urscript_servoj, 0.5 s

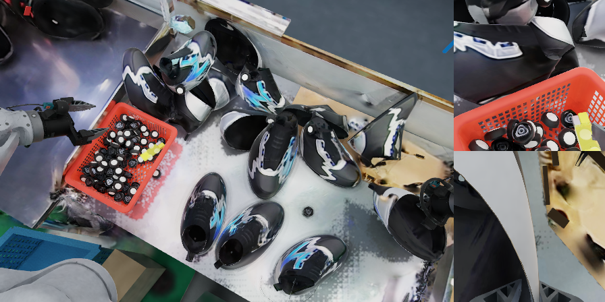R joints 9 -49 -51 -51 49 3 54, 534 -367 126, 16 13 -98, 97 -21 12, 7. L joints 153 -23 -137 -82 -53 5 -51, 342 508 174, 69 -39 -61, -47 -88 3, 83. Camera 152 15 992, 31 16 -94, 45 -89 0
servoj([0.1554, -0.8497, -0.8872, -0.8928, 0.8613, 0.0472, 0.9402]) # right
rq_move(232) # right
servoj([2.6657, -0.4073, -2.3893, -1.4291, -0.9208, 0.0951, -0.8987]) # left
rq_move(0) # left

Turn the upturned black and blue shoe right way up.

servoj([0.1618, -0.8446, -0.8881, -0.8996, 0.8682, 0.0512, 0.9365]) # right
rq_move(253) # right
